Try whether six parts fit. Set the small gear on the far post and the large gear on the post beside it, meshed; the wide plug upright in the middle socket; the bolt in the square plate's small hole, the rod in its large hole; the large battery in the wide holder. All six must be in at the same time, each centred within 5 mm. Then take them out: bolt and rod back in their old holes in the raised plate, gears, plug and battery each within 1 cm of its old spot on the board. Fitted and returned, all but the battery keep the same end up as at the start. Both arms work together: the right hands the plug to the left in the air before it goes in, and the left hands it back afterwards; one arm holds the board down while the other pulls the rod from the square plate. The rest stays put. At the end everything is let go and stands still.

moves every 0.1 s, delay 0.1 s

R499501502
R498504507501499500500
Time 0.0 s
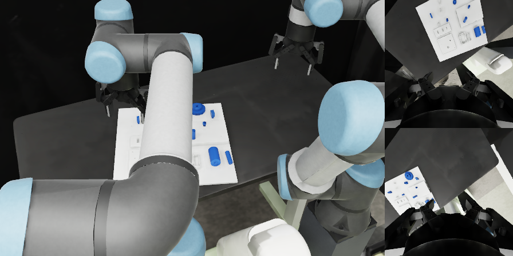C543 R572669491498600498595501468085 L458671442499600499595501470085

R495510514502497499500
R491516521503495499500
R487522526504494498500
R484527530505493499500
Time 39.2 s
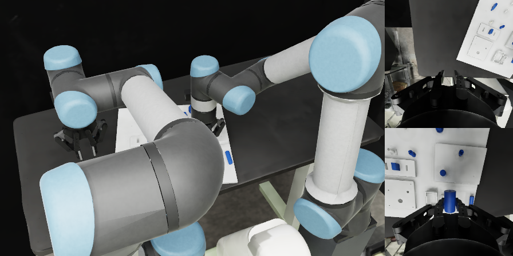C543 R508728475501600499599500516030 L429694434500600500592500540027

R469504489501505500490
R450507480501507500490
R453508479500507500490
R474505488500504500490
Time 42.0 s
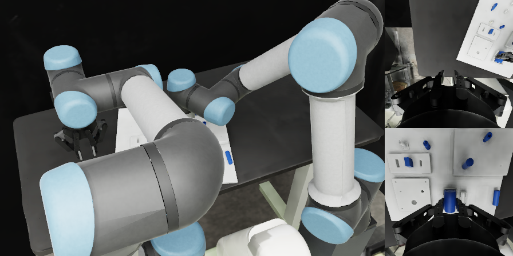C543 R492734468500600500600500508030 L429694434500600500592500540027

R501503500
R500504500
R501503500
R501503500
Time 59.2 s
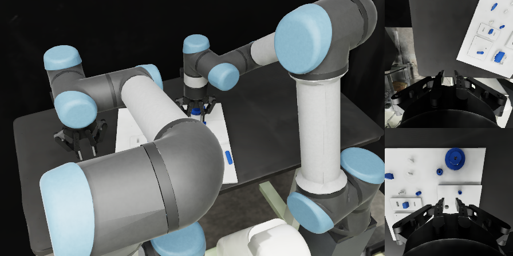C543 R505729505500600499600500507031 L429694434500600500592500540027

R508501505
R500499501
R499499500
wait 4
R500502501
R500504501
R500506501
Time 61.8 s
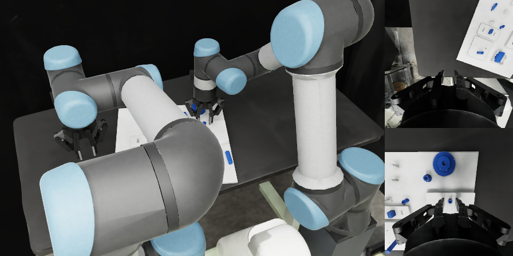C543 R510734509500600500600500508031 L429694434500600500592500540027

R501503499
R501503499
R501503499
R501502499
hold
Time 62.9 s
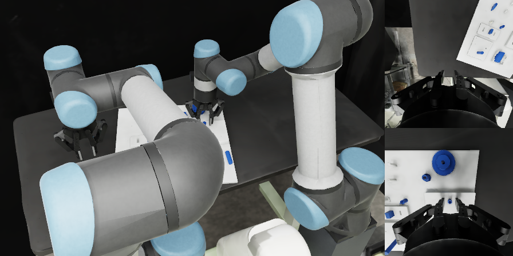C543 R510735508500600500600500508023 L429694434500600500592500540027

R499498500500500500484
R499496501500500500489
R499494501501500500489
R499491501501500500489
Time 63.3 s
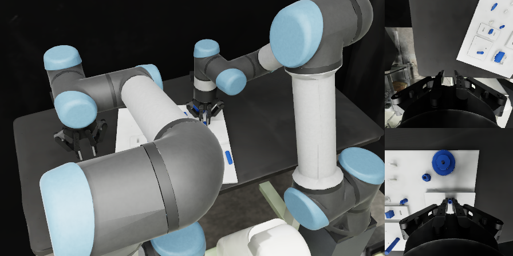C543 R510735508500600499600500508011 L429694434500600500592500540027

R498489501
R498485501
R498482502
R496479498
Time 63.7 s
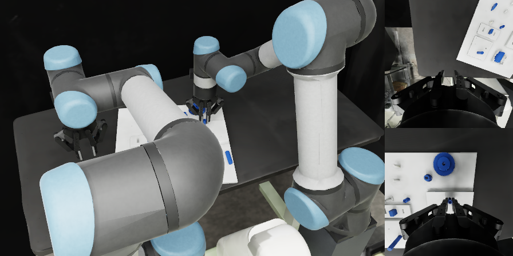C543 R510732508500600500600500507011 L429694434500600500592500540027

R494478494
R490479490
R487481489
R489488492
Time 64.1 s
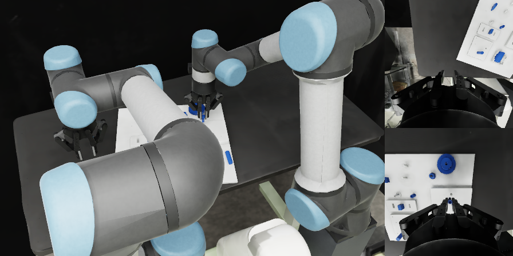C543 R508725506500600500600500507011 L429694434500600500592500540027

R494493496
R498496500
R499497500
R499497500
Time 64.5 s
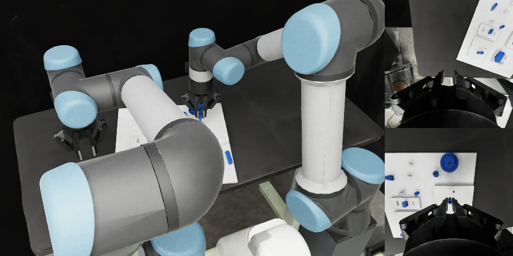C543 R507723505500600500600500507011 L429694434500600500592500540027

R499498500
hold
hold
hold
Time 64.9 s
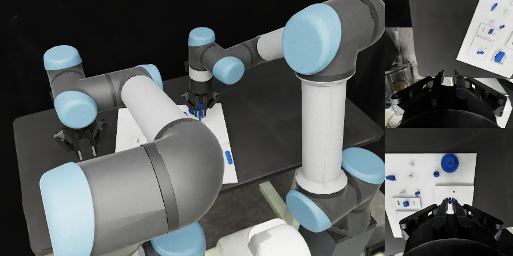C543 R506723505500600500600500507011 L429694434500600500592500540027

hold
R488502493
R460508473
R426516445
R409523422
R415524416
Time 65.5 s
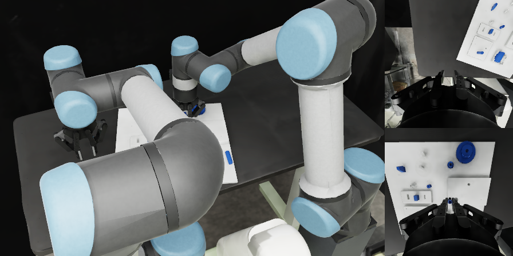C543 R489726492500600500600500507011 L429694434500600500592500540027

R442519434
R473510466
R493504492
hold
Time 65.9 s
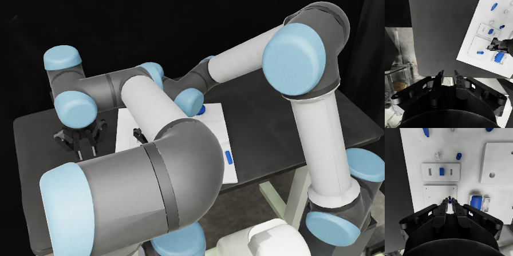C543 R470731472500600500600500508011 L429694434500600500592500540027

hold
R501502500
R501502500
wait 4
R500502500
R500503500
R500503500
R500503500
R500503500
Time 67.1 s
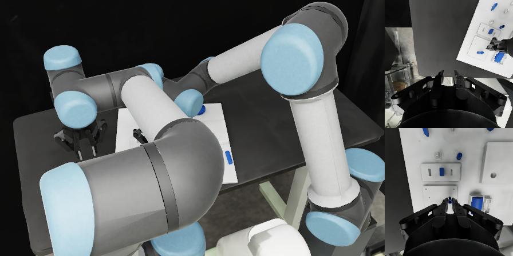C543 R470732472500600500600500507011 L429694434500600500592500540027

R501503500
R501502499
hold
R500502500
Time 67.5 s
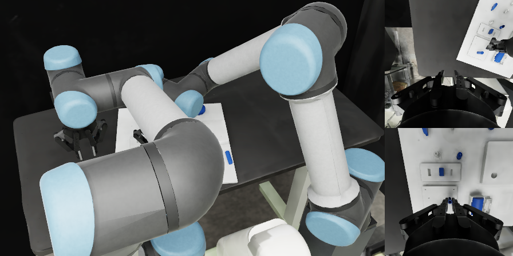C543 R470733472500600500600500507011 L429694434500600500592500540027

R500502500
R500502499
R500502499
R500502499
R500502500
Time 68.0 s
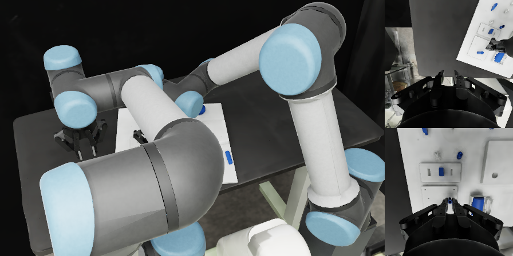C543 R470734472500600500600500507011 L429694434500600500592500540027

R500502500
R500502500
R500503500
R500503500
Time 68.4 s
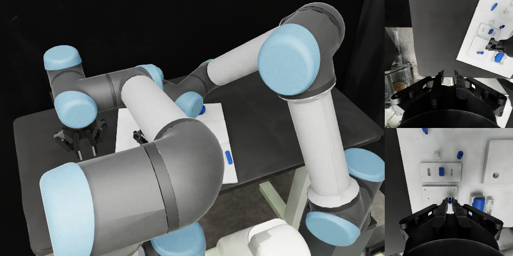C543 R470734472500600500600500507011 L429694434500600500592500540027

R500503500
hold
hold
R500501500
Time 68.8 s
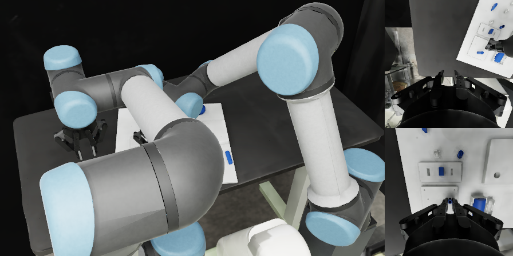C543 R470735472500600500600500507011 L429694434500600500592500540027

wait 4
R500500500499500500516
R500500500499500500516
R500499500499500500516
R499497500500500500509
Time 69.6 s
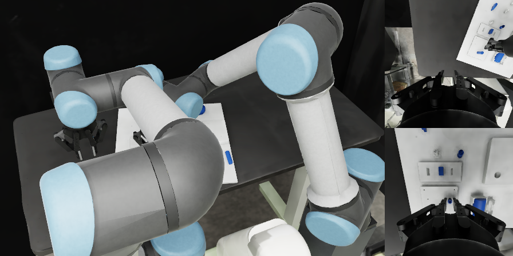C543 R470735472500600499600500507022 L429694434500600500592500540027

R499495500
R499493501
R498489501
R498486501
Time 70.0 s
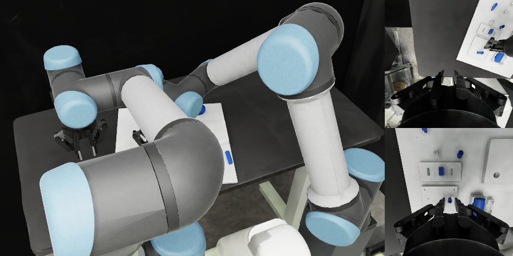C543 R470734472500600499600500507027 L429694434500600500592500540027

R501482504
R504479506
R506479512500502501500
R506480516
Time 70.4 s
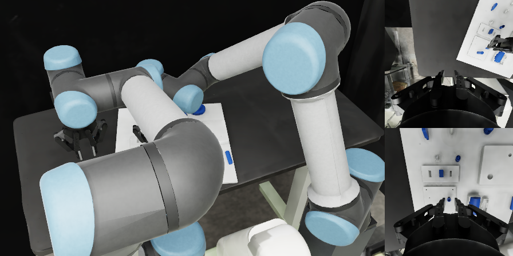C543 R471729474500600499600500507027 L429694434500600500592500540027

R504488512
R501492506
R500497500
R500497500
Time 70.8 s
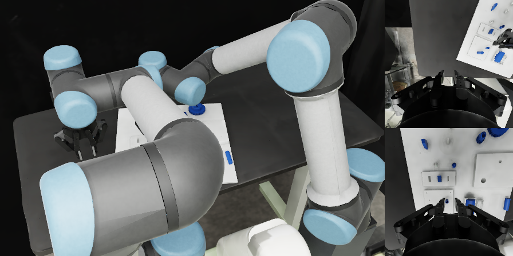C543 R472726477500600499600500506027 L429694434500600500592500540027

R500497500
R499497501
R500498500
hold
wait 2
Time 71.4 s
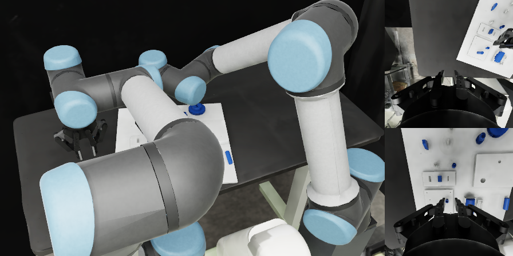C543 R472725477500600499600500506027 L429694434500600500592500540027

hold
R503502515500502500500
R514506550500506500500
R530512592500511499500
R547517616500514499500
R553518611500513499500
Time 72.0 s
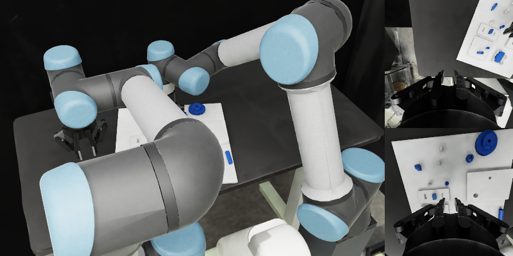C543 R479727498500600499600500497027 L429694434500600500592500540027

R544514579500509500500
R523507538500504500500
R506503510
hold
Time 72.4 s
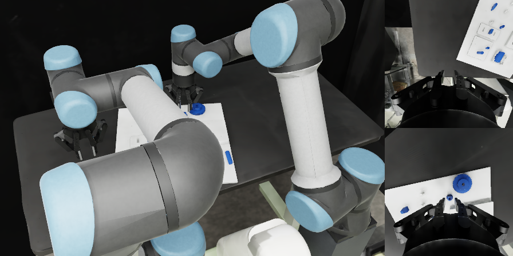C543 R493731523500600500599500487027 L429694434500600500592500540027

hold
R500502499
R500502499
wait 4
R500502500
R500504500
R500505500
R500505499
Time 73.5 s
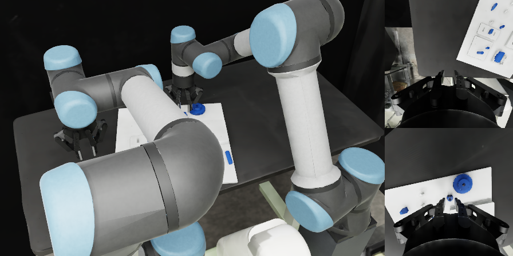C543 R492732523500600500599500487027 L429694434500600500592500540027

R500505499
R500505499
R501505500
R501504499
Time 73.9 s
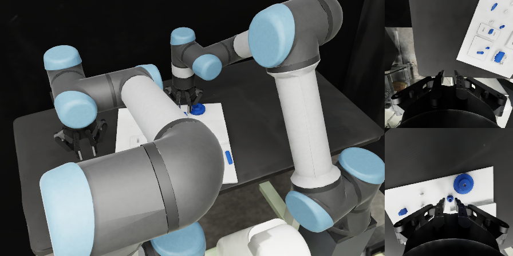C543 R492733523500600500599500487027 L429694434500600500592500540027

R501504499
R501503499
R501504500
R501504500
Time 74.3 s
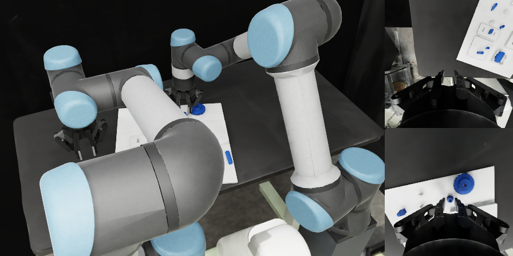C543 R492734523500600500599500487027 L429694434500600500592500540027

R501504500
R501503499
R501504499
R501504499
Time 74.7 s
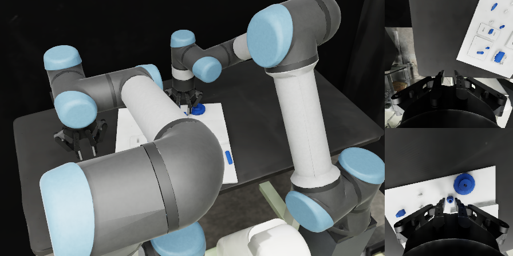C543 R492735523500600500599500487027 L429694434500600500592500540027

R501504500
R501502500
hold
hold
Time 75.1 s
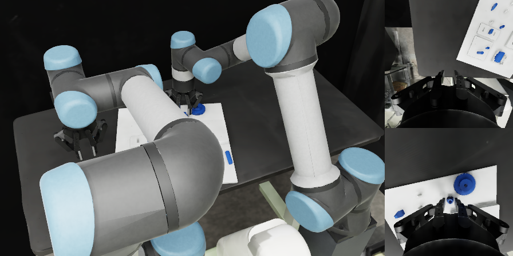C543 R492736523500600500599500487027 L429694434500600500592500540027

hold
R501500500500500500473
R501500500500500500473
R501500500500500500473
R500500500500500500487
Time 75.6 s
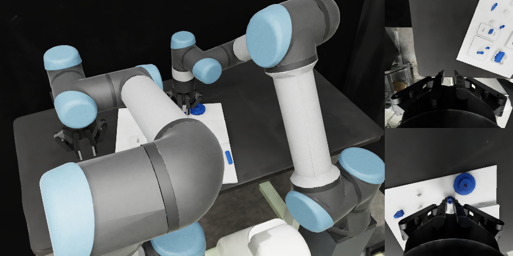C543 R493737523500600499599500487014 L429694434500600500592500540027

R500500500500500500486
R500500500500500500486
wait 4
R500499500
R500498500
R500496501
R499495501
R499492502
R498490502
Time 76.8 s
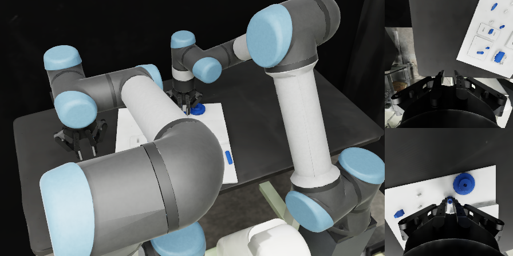C543 R493736523500600499599500487014 L429694434500600500592500540027

R495484502
R493480502
R487479503
R483480504
